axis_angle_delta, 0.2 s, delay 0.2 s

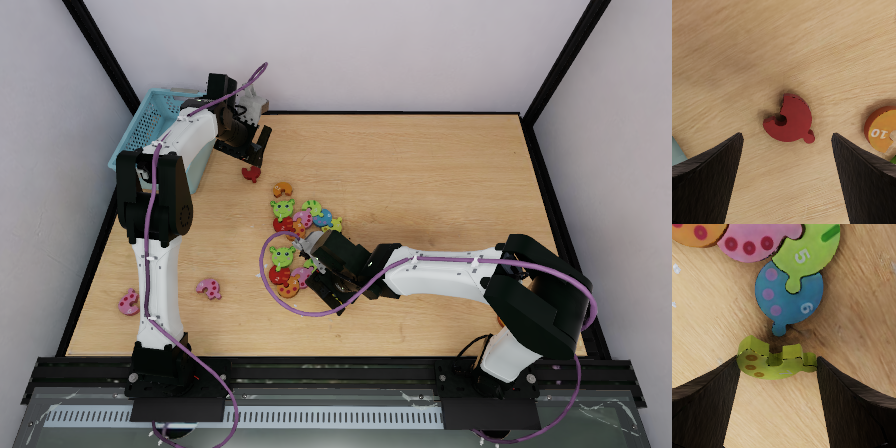R 181 -13 34, 29 37 -88, 78 -62 0, 61. L 537 225 66, 45 -23 -86, -46 -89 -1, 73. Camera -119 -3 849, 50 0 -86, 0 -100 0

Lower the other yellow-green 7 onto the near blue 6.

right position: 0.1 0.1 -0.9; rotation: -0.07 0.70 -0.71 0.6; gripper: 4.8
left position: 0.0 0.2 -3.1; rotation: -0.02 -0.41 0.91 1.0; gripper: 7.3
